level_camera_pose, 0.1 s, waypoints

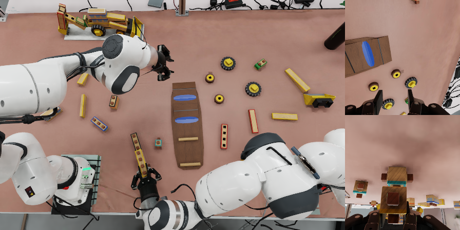R -162 985 70, -30 51 81, -94 0 -35, 32. L -26 768 471, 43 84 33, 2 -38 93, 44. Camera 1057, -2 95 31, 100 3 0
R460746267470551581406500465032 L494692368543584533502462593044

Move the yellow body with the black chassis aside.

R459748267470551581406500465000
